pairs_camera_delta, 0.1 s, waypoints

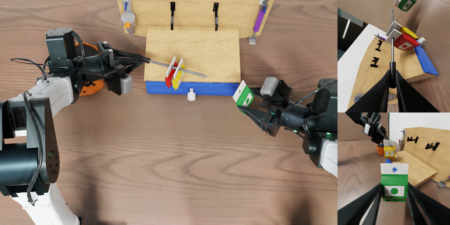R 183 -29 831, -80 -35 49, 50 -83 24, 48. L -76 -129 867, 91 -24 34, -1 79 62, 13. Camera 915, -2 -35 -94

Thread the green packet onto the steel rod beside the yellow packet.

R: position x=-38 y=-17 z=-14 rotation rx=+0.8 ry=-10.3 rz=-3.1 grip=-45 | L: position x=+0 y=+0 z=+0 rotation rx=+0.5 ry=+0.2 rz=+0.1 grip=-13
